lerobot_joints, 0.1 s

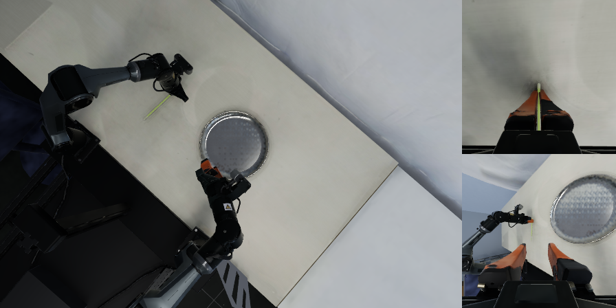R joints -13 66 -41 59 59 -21, 248 -154 230, 39 68 -62, -4 -66 -75, 45. L joints -22 125 -81 -2 53 -11, 376 156 14, -2 -1 -100, -8 -100 1, 3. Camera 269 -214 1057, 6 5 -100, 65 -76 0
{"right_j1.pos": -13.4, "right_j2.pos": 65.9, "right_j3.pos": -41.0, "right_j4.pos": 58.8, "right_j5.pos": 59.4, "right_j6.pos": -20.9, "right_grip.pos": 45, "left_j1.pos": -21.5, "left_j2.pos": 125.1, "left_j3.pos": -81.2, "left_j4.pos": -1.9, "left_j5.pos": 52.7, "left_j6.pos": -11.4, "left_grip.pos": 3}

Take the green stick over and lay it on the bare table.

{"right_j1.pos": -13.4, "right_j2.pos": 65.9, "right_j3.pos": -41.0, "right_j4.pos": 58.8, "right_j5.pos": 59.4, "right_j6.pos": -20.9, "right_grip.pos": 45, "left_j1.pos": -21.6, "left_j2.pos": 125.5, "left_j3.pos": -80.5, "left_j4.pos": -0.6, "left_j5.pos": 52.2, "left_j6.pos": -11.7, "left_grip.pos": 0}
